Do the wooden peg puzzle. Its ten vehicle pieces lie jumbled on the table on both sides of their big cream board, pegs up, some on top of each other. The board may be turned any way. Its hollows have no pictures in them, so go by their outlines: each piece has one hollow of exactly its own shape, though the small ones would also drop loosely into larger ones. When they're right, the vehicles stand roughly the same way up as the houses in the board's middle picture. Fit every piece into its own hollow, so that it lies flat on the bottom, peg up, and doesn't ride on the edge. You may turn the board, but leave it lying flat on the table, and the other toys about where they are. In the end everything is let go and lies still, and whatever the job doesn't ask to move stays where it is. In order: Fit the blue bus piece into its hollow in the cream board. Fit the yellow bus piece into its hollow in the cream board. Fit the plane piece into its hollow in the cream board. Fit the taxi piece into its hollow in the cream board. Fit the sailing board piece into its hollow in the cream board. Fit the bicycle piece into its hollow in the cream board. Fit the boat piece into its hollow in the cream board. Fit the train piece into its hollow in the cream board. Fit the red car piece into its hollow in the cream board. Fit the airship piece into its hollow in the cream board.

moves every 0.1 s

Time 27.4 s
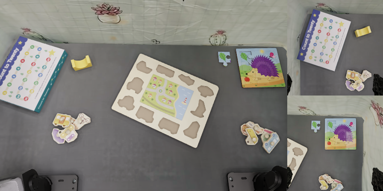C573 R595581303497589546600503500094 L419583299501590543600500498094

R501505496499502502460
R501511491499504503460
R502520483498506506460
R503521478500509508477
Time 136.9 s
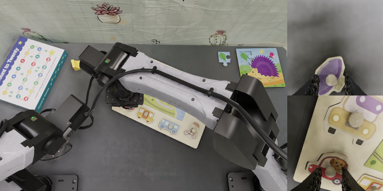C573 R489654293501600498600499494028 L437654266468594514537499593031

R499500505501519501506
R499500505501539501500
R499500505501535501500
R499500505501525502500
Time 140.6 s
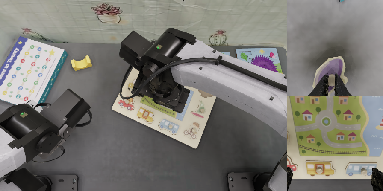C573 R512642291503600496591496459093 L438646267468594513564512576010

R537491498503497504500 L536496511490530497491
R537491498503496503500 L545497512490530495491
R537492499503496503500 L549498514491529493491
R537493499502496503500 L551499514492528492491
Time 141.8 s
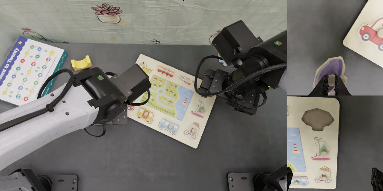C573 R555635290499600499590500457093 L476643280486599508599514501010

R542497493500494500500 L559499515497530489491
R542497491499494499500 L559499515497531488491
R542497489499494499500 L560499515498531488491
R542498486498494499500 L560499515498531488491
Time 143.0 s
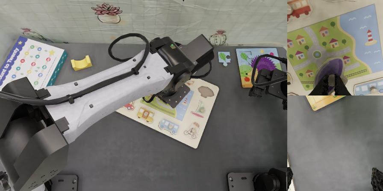C573 R585632289499600502591502459093 L520643296510599507570498429010

R502502489497496500500 L558501507502532489491
R501502489497497500500 L558501506502532489491
R500502489497497500500 L558502505502532490491
R500502490497498500500 L554504503502531490491
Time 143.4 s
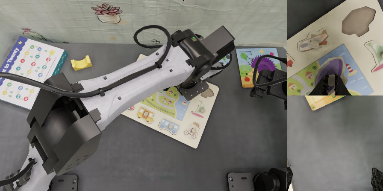C573 R586632289499600502592502460093 L535644302520598507549497413010

R500502490497498500500 L548505500502529491491
R500501491 L537505495501524493491
R500500494 L533506494502523493491
R500500497 L530506493502522492491
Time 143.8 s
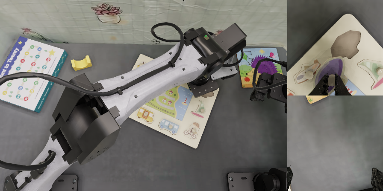C573 R586632286499600500592501462093 L543645303524597506531498405010

L530507493502521492491
L528506494501518492491
L527505494501515491491
L525505493501514491491
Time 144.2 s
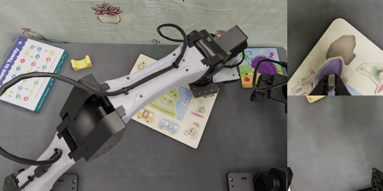C573 R586632286499600499592501462093 L545647303525597504519499402010

L525506493501513491491
L526508493501513491491
L525510493501510491491
L523512492500508492491
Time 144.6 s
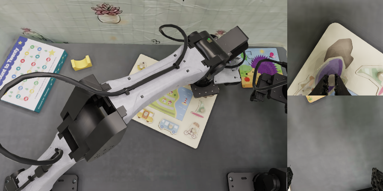C573 R586632286499600499592501462093 L547648303527596504513500401010

L521510493500507492491
L520508493499506493491
L519507493499506493491
L519506493499506493491
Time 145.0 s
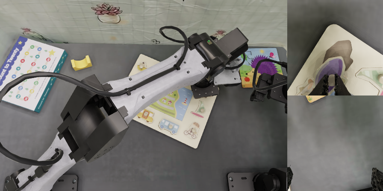C573 R586632286499600499592501462093 L547649303528596504512501401010

L519506494499506493491
L517506495499505494491
L512505497500503495491
L507502499500501497491
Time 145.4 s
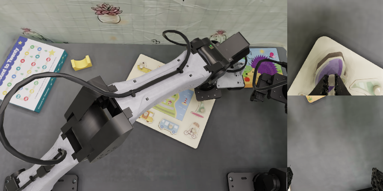C573 R586632286499600499592501462093 L551651301532595501507499400010

L504499501
L502496502
L501496502
L500497502
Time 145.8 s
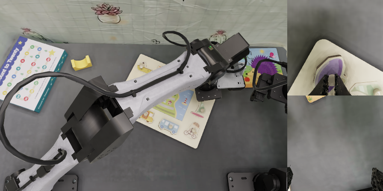C573 R586632286499600499592501462093 L552651300533594501507499400010

L500497502
L500497502
L500497502
L500497502
L500497502
L500497501
L499498501
hold
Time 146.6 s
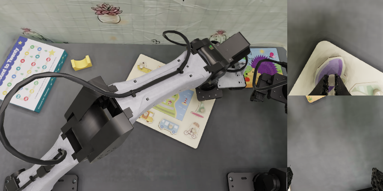C573 R586632286499600499592501462093 L552650301534594501507499400010

hold
hold
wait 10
L500500501501502500491
L500500501502504500491
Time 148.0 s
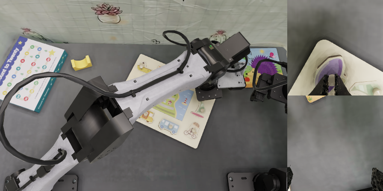C573 R586632286499600499592501462093 L552650301533594501506499400010

L500500501502503500491
L500500501502503500491
hold
hold
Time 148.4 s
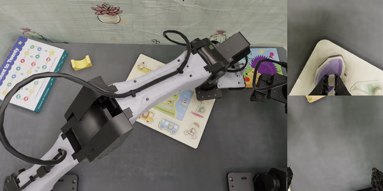C573 R586632286499600499592501462093 L552650301533594502505500400010

L500503500
L500506499500502501491
L499509499
L499510499
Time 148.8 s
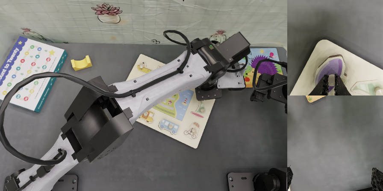C573 R586632286499600499592501462093 L552650301533594502504500400010

L499510499
L499510499
L499509499499500501514
L499507499499500501513
L499507499499500501511
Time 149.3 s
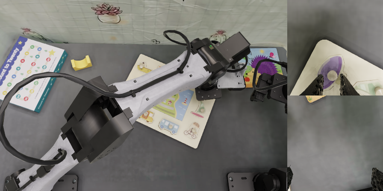C573 R586632286499600499592501462093 L552650301533594502504500400021

L499507499
L499507499
L499507499
L499507499
L499507499
L499506499
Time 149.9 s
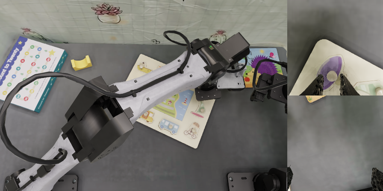C573 R586632286499600499592501462093 L552651301533595501504500400021

L499504499
L500502499
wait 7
L500494500500500500510
L500487500500500500510
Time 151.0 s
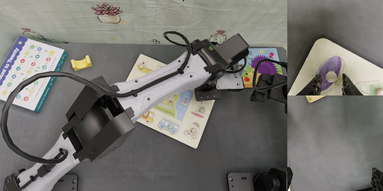C573 R586632286499600499592501462093 L551652301532595501504500400028

L500479500500500500506
L500470500
L489468498499499501540
L476471495498497502540
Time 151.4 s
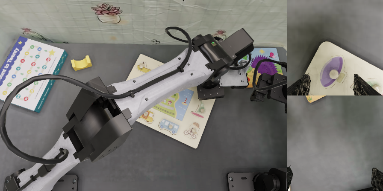C573 R586632286499600499592501462093 L551649301532595501504500400061

L462476491497495504540
L455469491498493503523
L456459498500491500513
L458457502501489498500
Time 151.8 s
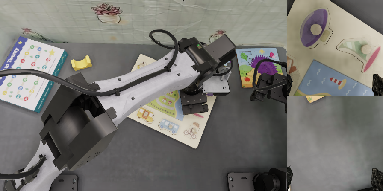C573 R586632286499600499592501462093 L537648295523597496508494401093

L460462503502488497500
L460469502502488498500
L460472501502489499500
L461472502502489499500
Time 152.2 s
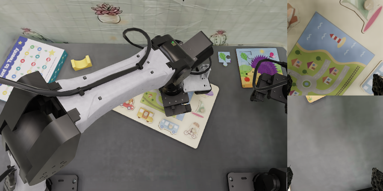C573 R586632286499600499592501462093 L523645293520598495517491402093

L460472502503489499500
L459472502503488499500
L458473501503488500500
L458474501503488500500
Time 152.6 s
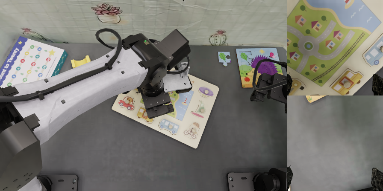C573 R586632286499600499592501462093 L509643292518598495526490404093

L457476500503489501500
L456478498502489501500
L455479497502489502500
L454479496502489502500
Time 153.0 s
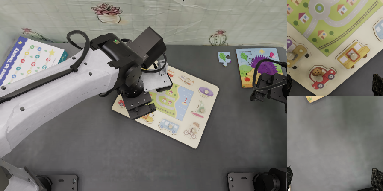C573 R586632286499600499592501462093 L496641291516599497535491407093

L453480495502489503500
L452481494501489504500
L450482492500489505500
L448484490499489505500
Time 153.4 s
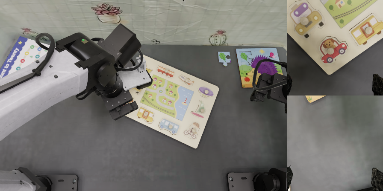C573 R586632286499600499592501462093 L483638291514599499545492411093

L447484487499490506500
L447484486499491506500
L448485486499492506500
L448486485499492506500
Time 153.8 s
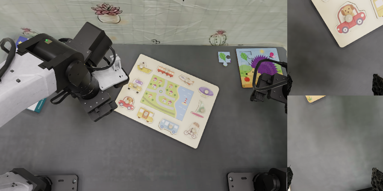C573 R586633286499600499592501462093 L469637289511599499555493417093

L448487484499492506500
L448487483498493506500
L450487483498494506500
L455488483498495506500
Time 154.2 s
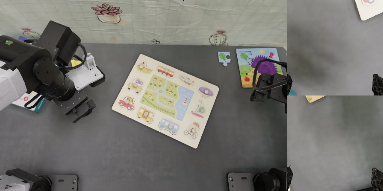C573 R586633286499600499592501462093 L455635288508600500564495423093

L465489484498497506500
L471489484498497506500
L474490485498497505500
L475490485498496505500
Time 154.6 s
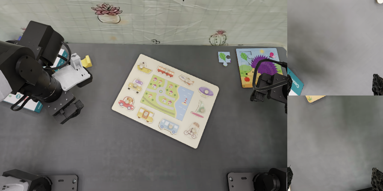C573 R586633286499600499592501462093 L448635287504600499567497426093

L479490485499497504500
L482490485499497504500
L483490485498498504500
L483491486498498504500
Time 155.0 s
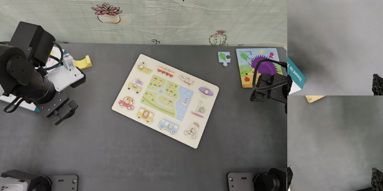C573 R586633286499600499592501462093 L444634286503600499569498428093

L484491486498498503500
L485491486499498503500
L486490486
L489491486
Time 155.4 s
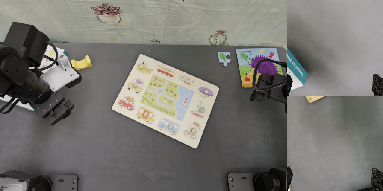C573 R586633286499600499592501462093 L442634286502600500571498429093

L491491487
L492492487
L492492487
L492491488
L493491488
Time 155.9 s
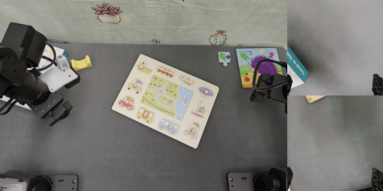C573 R586633286499600499592501462093 L441633285502600500571499429093

L494493489
L496496492
L498498495
L499500498
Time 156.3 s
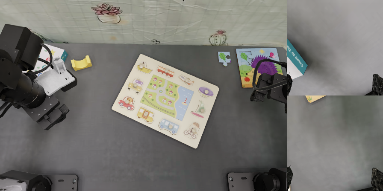C573 R586633286499600499592501462093 L440632283500600499571499429093

hold
hold
hold
hold
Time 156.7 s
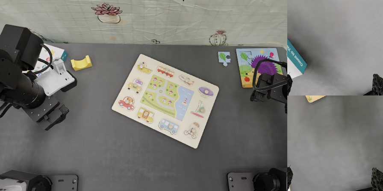C573 R586633286499600499592501462093 L439632283500600498571499429093

hold
hold
hold
hold
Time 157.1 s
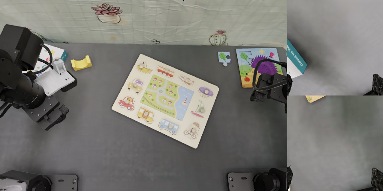C573 R586633286499600499592501462093 L439632282500600498571499429093

hold
hold
hold
hold
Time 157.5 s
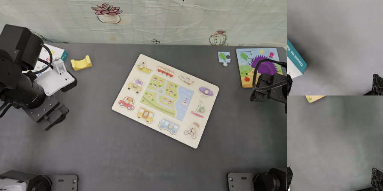C573 R586633286499600499592501462093 L439632282500600498571499429093

done
